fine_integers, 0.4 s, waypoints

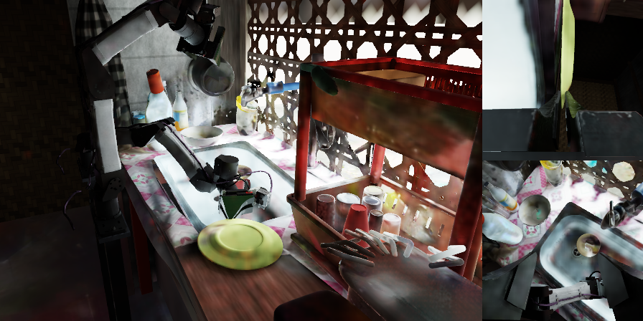R 369 -74 412, 70 56 -43, 55 -82 -16, 86. L 302 -391 17, -15 -99 -9, 7 -10 99, 6. Camera -86 -1213 550, 42 83 -37, 89 -45 0
36902,-7426,41231,-22717,-5697,-13385,8570,30183,-39062,1708,16626,-515,-1760,581

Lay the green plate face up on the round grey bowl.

36904,-7418,41230,-22716,-5696,-13378,8666,30198,-39355,6538,15544,-646,-1826,0
